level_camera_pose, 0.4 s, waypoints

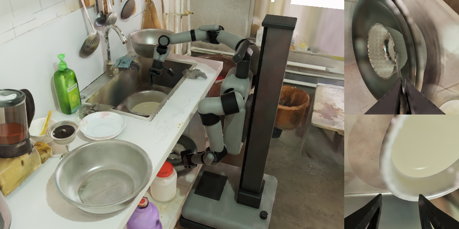R -114 945 1702, -29 93 -24, -11 -28 -95, 45. L 86 1441 1610, -9 69 72, 24 72 -65, 5. Camera 1618, 0 56 83, 100 0 0
R471736675471593476489472405045 L522860653491569572524572435005

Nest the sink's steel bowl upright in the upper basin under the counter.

R471736675471593476489472405044 L521844650488558580522581445000
